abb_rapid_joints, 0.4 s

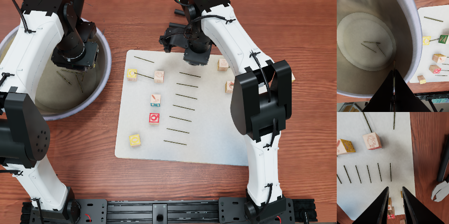R joints 21 131 115 -72 0 -57, 428 -98 91, 3 1 -100, 97 -24 3, 26. L joints -6 113 98 -75 0 3, 374 212 142, 0 0 -100, -15 -99 0, 4. Camera 16 -7 856, 31 -1 -95, -1 -100 1
T_ROB_R: MoveAbsJ [20.7,131.0,115.1,-72.2,-0.1,-56.7], vmax, fine, tool0;
T_ROB_R: g_MoveTo 26.1;
T_ROB_L: MoveAbsJ [-5.7,112.5,97.9,-74.9,-0.3,3.0], vmax, fine, tool0;
T_ROB_L: g_MoveTo 3.7;

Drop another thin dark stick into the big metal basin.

T_ROB_R: MoveAbsJ [22.0,133.3,109.8,-68.1,-0.4,-54.9], vmax, fine, tool0;
T_ROB_R: g_MoveTo 27.5;
T_ROB_L: MoveAbsJ [-0.7,116.6,92.7,-67.2,-1.9,11.8], vmax, fine, tool0;
T_ROB_L: g_MoveTo 1.5;
